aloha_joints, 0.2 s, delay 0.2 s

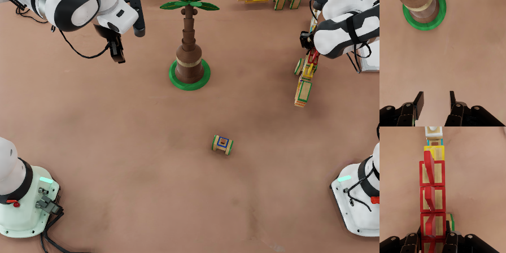R joints 14 2 0 -150 -8 158 40, 450 -419 109, 12 -4 -99, -31 -95 0, 32. L joints -12 -15 -31 -138 -7 124 41, 337 216 264, 0 0 -100, -98 -20 0, 42. Camera -236 -6 1048, 40 2 -92, 0 -100 -2
[-0.208, -0.269, -0.541, -2.401, -0.128, 2.171, 0.710, 0.47, 0.251, 0.040, 0.001, -2.612, -0.138, 2.755, 0.699, 0.36]

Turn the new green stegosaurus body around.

[-0.208, -0.269, -0.541, -2.401, -0.128, 2.171, 0.710, 0.47, 0.251, 0.067, -0.001, -2.610, -0.143, 2.772, 0.703, 0.00]
